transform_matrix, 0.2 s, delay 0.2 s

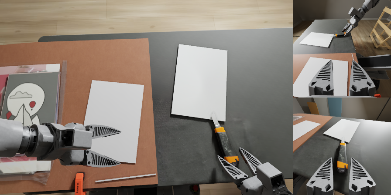R 279 -287 24, 63 24 -74, 35 -94 0, 72. L 288 95 134, 2 -66 -75, -100 -4 0, 79. Base. Camera 230 13 785, 31 -1 -95, 2 -100 2
right matrix: 0.696 0.352 0.626 0.279 0.258 -0.936 0.239 -0.287 0.670 -0.005 -0.743 0.024; gripper: 0.072
left matrix: 0.028 -0.999 0.023 0.288 -0.747 -0.036 -0.664 0.095 0.665 0.002 -0.747 0.134; gripper: 0.079
base: 0.000 0.000 0.000

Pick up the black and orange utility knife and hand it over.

right matrix: 0.698 0.353 0.623 0.279 0.256 -0.936 0.243 -0.287 0.669 -0.009 -0.743 0.017; gripper: 0.032
left matrix: 0.029 -0.999 0.024 0.288 -0.747 -0.038 -0.663 0.095 0.664 0.001 -0.748 0.134; gripper: 0.080
